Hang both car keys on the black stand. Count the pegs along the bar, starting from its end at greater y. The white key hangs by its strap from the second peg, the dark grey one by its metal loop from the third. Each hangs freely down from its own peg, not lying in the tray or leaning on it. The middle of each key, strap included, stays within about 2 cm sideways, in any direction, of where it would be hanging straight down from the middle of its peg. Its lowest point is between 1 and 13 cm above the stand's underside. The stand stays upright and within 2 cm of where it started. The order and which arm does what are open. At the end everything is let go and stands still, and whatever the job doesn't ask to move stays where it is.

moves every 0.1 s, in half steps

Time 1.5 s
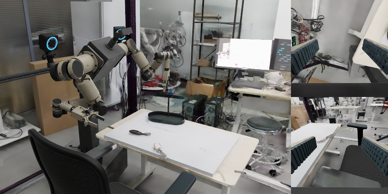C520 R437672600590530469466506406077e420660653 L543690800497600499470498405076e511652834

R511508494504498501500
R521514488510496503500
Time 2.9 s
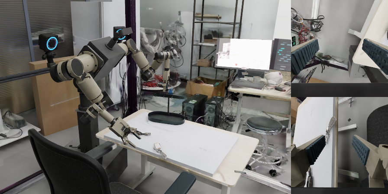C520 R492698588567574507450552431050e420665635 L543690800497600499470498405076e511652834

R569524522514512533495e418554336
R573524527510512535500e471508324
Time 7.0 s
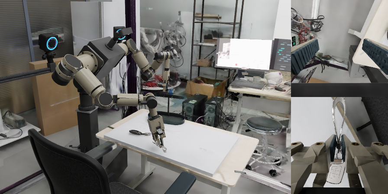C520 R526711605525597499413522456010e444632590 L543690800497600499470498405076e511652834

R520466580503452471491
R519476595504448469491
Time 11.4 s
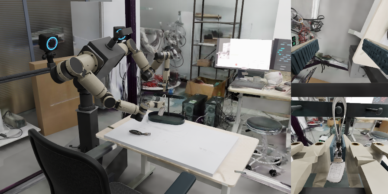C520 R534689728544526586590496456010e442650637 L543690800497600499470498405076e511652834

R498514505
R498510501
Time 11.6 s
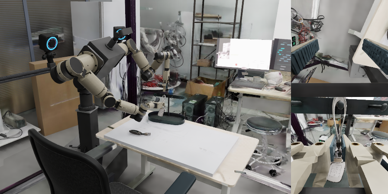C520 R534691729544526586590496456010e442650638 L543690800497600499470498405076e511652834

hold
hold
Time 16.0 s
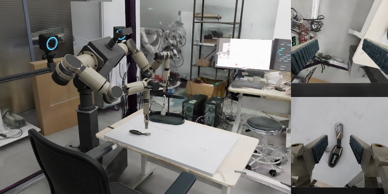C520 R502708660500600501496501400042e456631617 L543690800497600499470498405076e511652834

R500526500
R500538500500498500494
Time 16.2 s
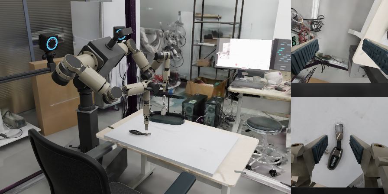C520 R502711660500600501496501400042e455632618 L543690800497600499470498405076e511652834

R500544500500498500494
R497540499500500500495
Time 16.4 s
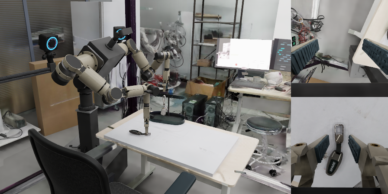C520 R502716660501600501497501400037e454634618 L543690800497600499470498405076e511652834

R497532499
R500526500
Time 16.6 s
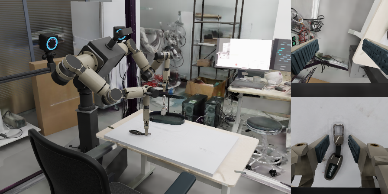C520 R502720660501600501497501400037e454635619 L543690800497600499470498405076e511652834

R500524500
R500514500501498502463
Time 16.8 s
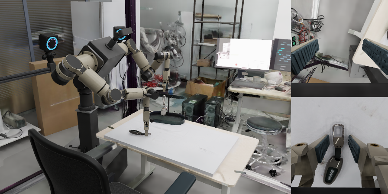C520 R502722660501600501497501400037e453636620 L543690800497600499470498405076e511652834

R498502501499498503463
R501498502500500500476
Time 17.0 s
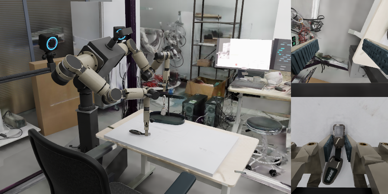C520 R502722660500600500498500400021e454635620 L543690800497600499470498405076e511652834

R502500499499502498479
R499502498500502500479
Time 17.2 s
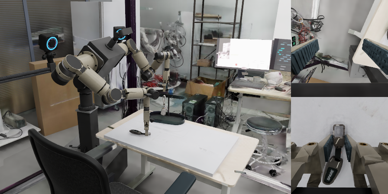C520 R502722660500600500497501400021e454635620 L543690800497600499470498405076e511652834

R500500500500500500479
hold
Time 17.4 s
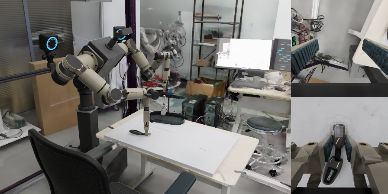C520 R502722660500600500498500400021e454635620 L543690800497600499470498405076e511652834

hold
hold
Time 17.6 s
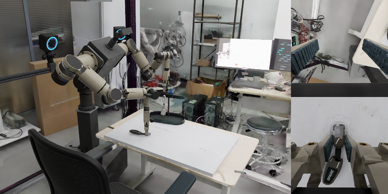C520 R502722660500600500497500400021e454635620 L543690800497600499470498405076e511652834

hold
R500488500
R500474500
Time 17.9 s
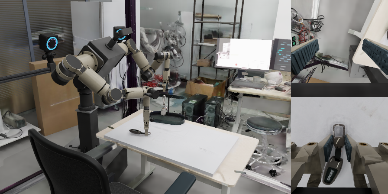C520 R502721660500600500497500400021e454635620 L543690800497600499470498405076e511652834

R509452507503496497490
R515434514506492492490
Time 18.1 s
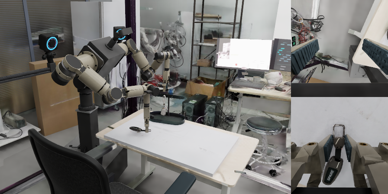C520 R503714661502600502500502400021e454633618 L543690800497600499470498405076e511652834

R543444538515476478490
R569456562524464466490
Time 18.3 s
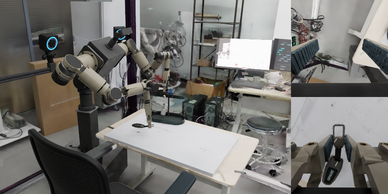C520 R508709665509599508508507401021e454633616 L543690800497600499470498405076e511652834

R571460568524462462490
R574462569526460459490
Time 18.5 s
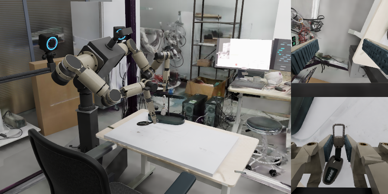C520 R518703675525594523529515406021e453635613 L543690800497600499470498405076e511652834

R570462571525460457490
R566462572524462455490e477540500
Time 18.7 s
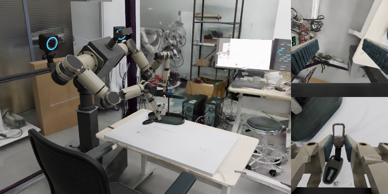C520 R526699683536586537546518413021e450639612 L543690800497600499470498405076e511652834

R562460571522464456490e474544509
R559460575524466453490
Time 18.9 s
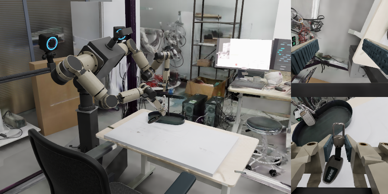C520 R533694692545574550561515422021e448643614 L543690800497600499470498405076e511652834

R553464572521470452490
R545468567517474453490
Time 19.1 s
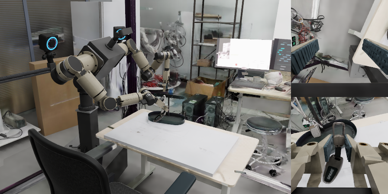C520 R539690699552560561572508431021e445647616 L543690800497600499470498405076e511652834

R536472564515480459490
R529474558512484464490
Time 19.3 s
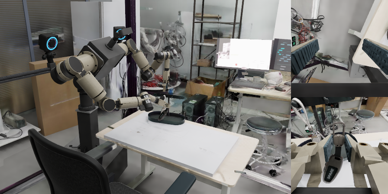C520 R543686706556548568578499437021e443650621 L543690800497600499470498405076e511652834

R523476553509488465490
R519478548508492469490
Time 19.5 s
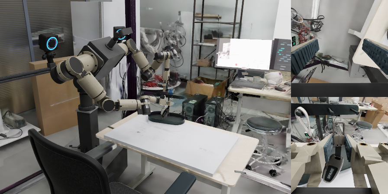C520 R545684711558541571579492440021e442652626 L543690800497600499470498405076e511652834

R515482541506494476490
R511486532504496482490
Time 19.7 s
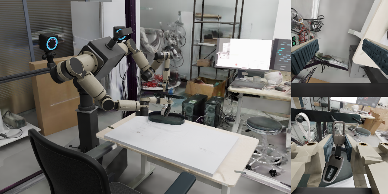C520 R547682716560532573580484442021e440653633 L543690800497600499470498405076e511652834

R506488521502498487490
R503492514502500493490
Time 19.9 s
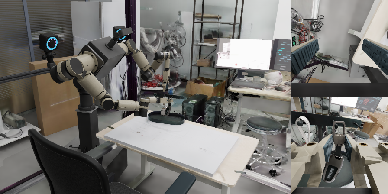C520 R548681718561529574579482442021e440653635 L543690800497600499470498405076e511652834

R502496506
Re504498492
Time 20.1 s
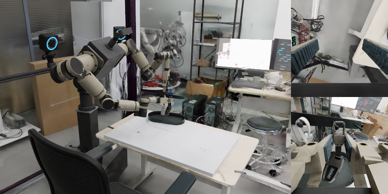C520 R548680718561528574579481442021e440653636 L543690800497600499470498405076e511652834

hold
hold
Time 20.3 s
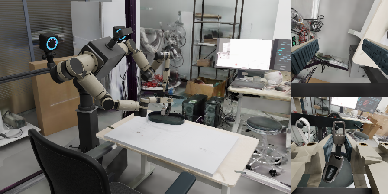C520 R548680718561528574579481442021e440653635 L543690800497600499470498405076e511652834

hold
hold
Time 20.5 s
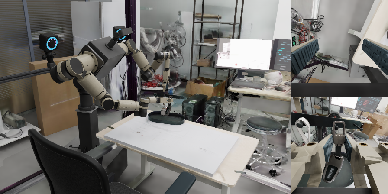C520 R548680718561528574579481442021e440653635 L543690800497600499470498405076e511652834

hold
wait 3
R500502506
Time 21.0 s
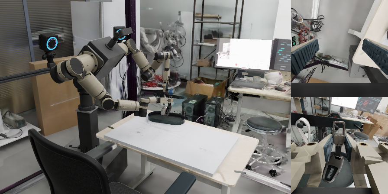C520 R548681719561528574579481442021e440653636 L543690800497600499470498405076e511652834

R500504513499500503490
R504502511
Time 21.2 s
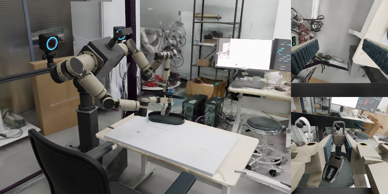C520 R548681720561529574579481442021e441652636 L543690800497600499470498405076e511652834

R505502509
R505502509
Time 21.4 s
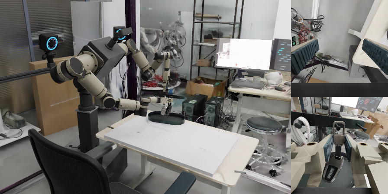C520 R549681721561529574579481442021e441651638 L543690800497600499470498405076e511652834

R505502509
R507500508e510490499
